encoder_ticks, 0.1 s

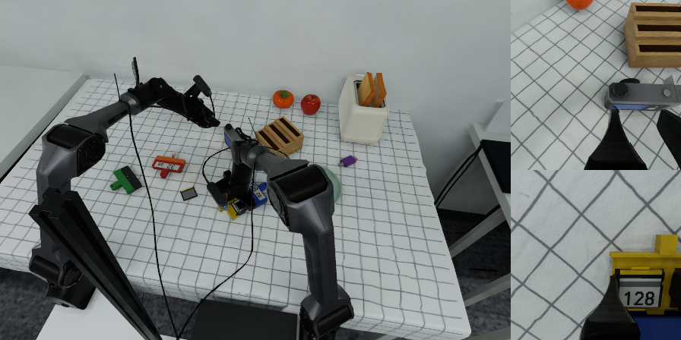R joints 35 116 -78 13 58 -103, 286 -46 21, -10 13 -99, 73 68 1, 52. L joints -13 124 -106 -38 46 56, 521 73 139, 42 -54 -73, -78 -63 2, 40. Camera -158 -172 766, 61 9 -78, 16 -99 1
2441,3373,1158,2191,2703,877,52,1899,3455,845,1618,2569,2683,40

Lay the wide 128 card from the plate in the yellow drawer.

2439,3353,1145,2186,2737,885,48,1899,3455,845,1618,2569,2683,40
